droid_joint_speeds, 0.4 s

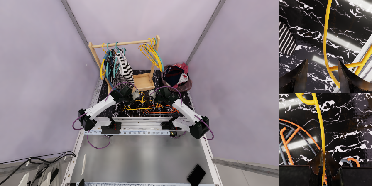R joints 31 62 49 -37 -25 -38, 214 -114 159, 27 67 -69, 96 -26 13, 4. L joints -46 70 64 -56 4 21, 191 119 171, 29 -39 -87, -90 -41 -12, 45. Camera -180 12 952, 52 1 -86, 1 -100 -1

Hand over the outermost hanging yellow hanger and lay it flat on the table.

[0.00, 0.00, 0.00, 0.00, 0.00, 0.00, 1.00, -0.01, 0.02, -0.08, 0.11, -0.01, -0.01, 0.48]
